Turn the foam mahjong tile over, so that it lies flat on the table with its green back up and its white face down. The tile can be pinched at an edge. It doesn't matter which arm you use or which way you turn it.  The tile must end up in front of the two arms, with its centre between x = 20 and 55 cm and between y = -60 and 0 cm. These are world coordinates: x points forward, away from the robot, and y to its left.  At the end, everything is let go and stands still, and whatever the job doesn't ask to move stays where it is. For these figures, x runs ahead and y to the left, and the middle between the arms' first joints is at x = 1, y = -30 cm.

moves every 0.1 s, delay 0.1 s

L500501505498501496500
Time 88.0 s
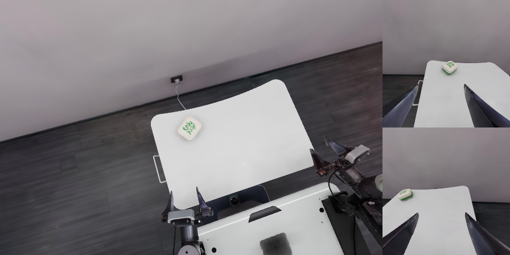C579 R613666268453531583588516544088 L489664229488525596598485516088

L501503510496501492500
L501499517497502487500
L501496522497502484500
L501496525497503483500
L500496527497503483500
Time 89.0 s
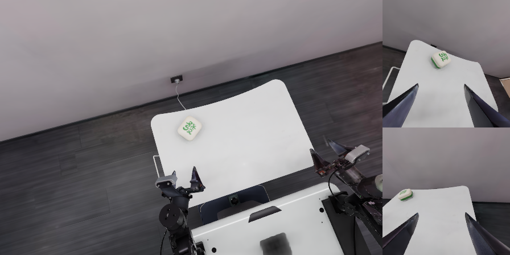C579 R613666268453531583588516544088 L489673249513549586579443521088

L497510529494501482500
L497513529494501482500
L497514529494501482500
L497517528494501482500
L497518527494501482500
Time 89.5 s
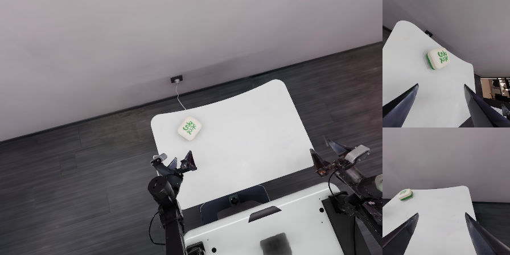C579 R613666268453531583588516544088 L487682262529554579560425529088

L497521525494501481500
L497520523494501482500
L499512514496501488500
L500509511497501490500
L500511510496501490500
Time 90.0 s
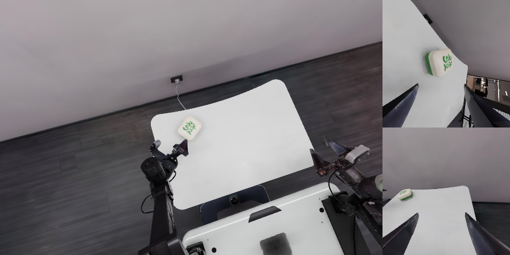C579 R613666268453531583588516544088 L486691271540553574543417536088

L500513509496501490500
L500510507497501491500
L501505505498501494500
L501503504498501495500
L501504503498501495500
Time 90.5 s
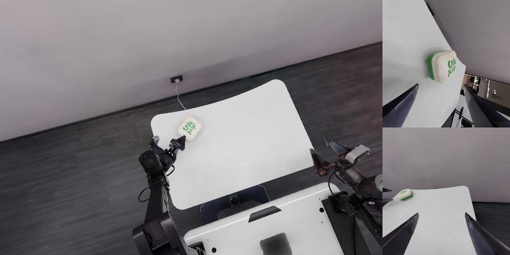C579 R613666268453531583588516544088 L485696276547552571533415540088

L501505502498501494500
L501505502499501495500
L501504503499501495500
L501503503499501495500
L501500502500500497500
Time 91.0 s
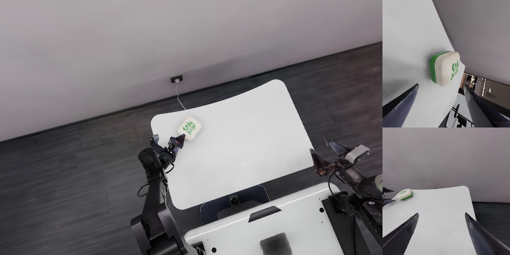C579 R613666268453531583588516544088 L485699277550551570529414543088

hold
L501498500
L501498500
L501498500
L501498499
L501498500
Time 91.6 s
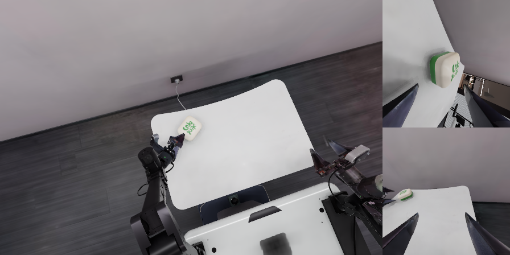C579 R613666268453531583588516544088 L485700278550551570527414543088

hold
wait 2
L504506506
L507512512
L510516518
L510515520499498501500
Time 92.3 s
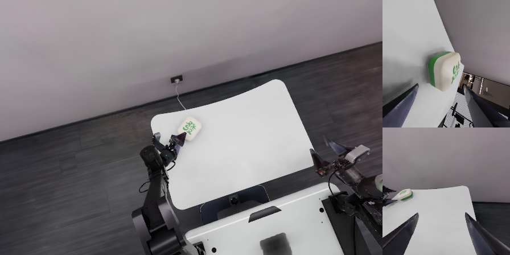C579 R613666268453531583588516544088 L488703281552550569526413543088

L508510518
L507507515
L505505512
L504505510
L503505508
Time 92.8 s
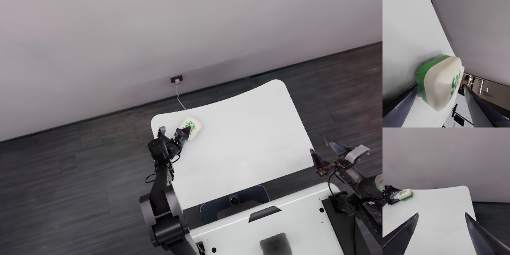C579 R613666268453531583588516544088 L491705287551550570526413542088

L502505506
L501505505
L501505504
L501504503
L500502502
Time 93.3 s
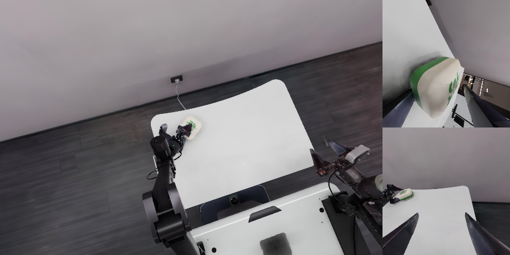C579 R613666268453531583588516544088 L493705290551550570526413543088

L500502501499499501492
L500503501499499501492
L499502501500499501484
L499502501500499501484
L499502501500499501484
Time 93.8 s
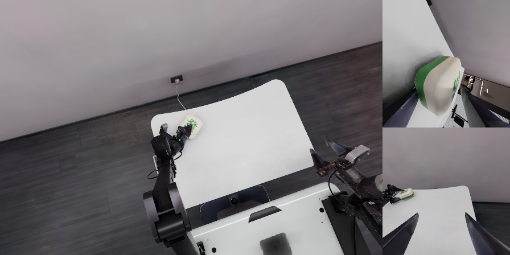C579 R613666268453531583588516544088 L493705290551550570526414543072

L499502501500499501484
L499502500500499501484
L499501500500500500484
L499501500500500500484
L500501500500500500492
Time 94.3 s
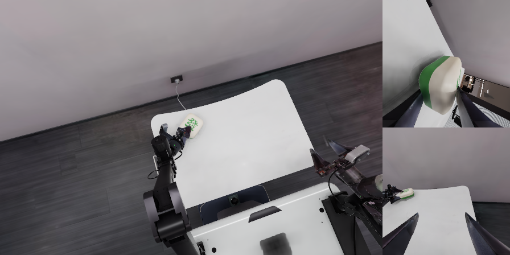C579 R613666268453532583588516544088 L493705290550550570526414543056

L500501500500500500492
L500494500500500499492
L501488499501500498490
L504476494504500497490
L507466491507501496490
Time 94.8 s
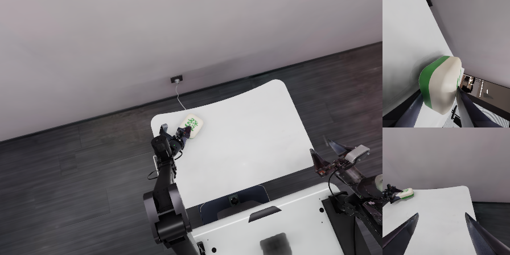C579 R613666268453532583588516544088 L493704289550550571525414544056

L509466489508501496490
L510472488507501496490
L507483493504501497490
L503490499503501498490
L501493501
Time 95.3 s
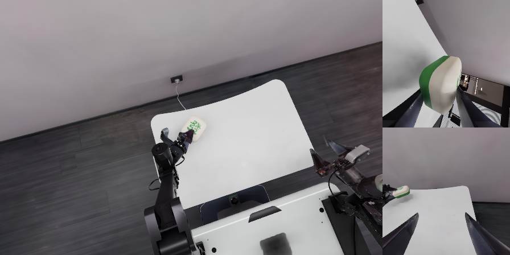C579 R613666268453532583588516544088 L496694285552543574521410538056

L502494500
L502495500
L502495500
L501495501
L501497500
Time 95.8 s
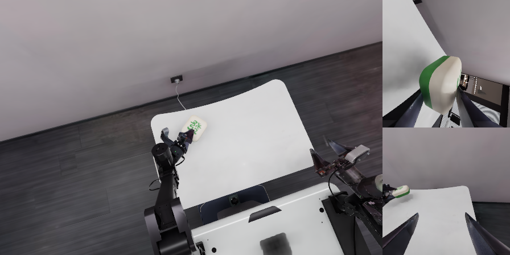C579 R613666268453532583588516544088 L497693285553542574520409536056

hold
hold
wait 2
L500500500507506511490
L500500500515511521490
L500500500524519535490
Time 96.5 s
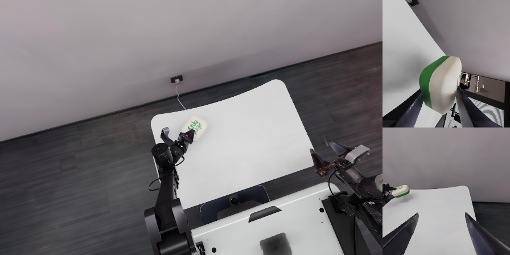C579 R613666268453532583588516544088 L497692285553541574529409530056

L500500500530523544490
L500501500533526548490
L499501500534526549490
L499501500534526549490
L500501500534526550490
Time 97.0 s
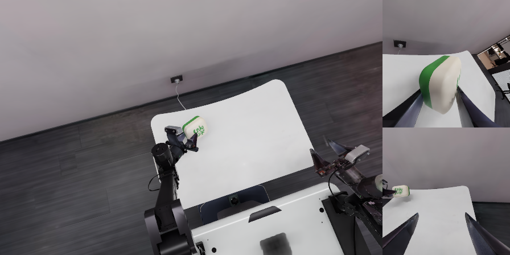C579 R613666268453532583588516544088 L497693284553541574582455465056

L500501500534527550490
L499501501534526550490
L499501500534526550490
L499501500534526550490
L499502500534526550490
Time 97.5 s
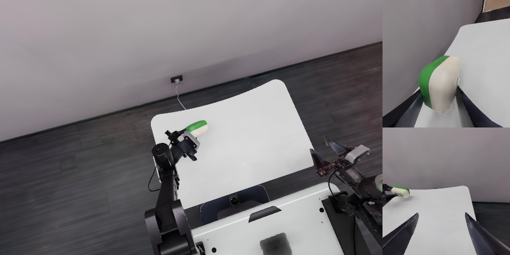C579 R613666268453532583588516544088 L496694284554542573564537432056

L499502500534526550490
L499502500532524547490
L499502500530523544490
L499507501521516531490
L499512500512509518490
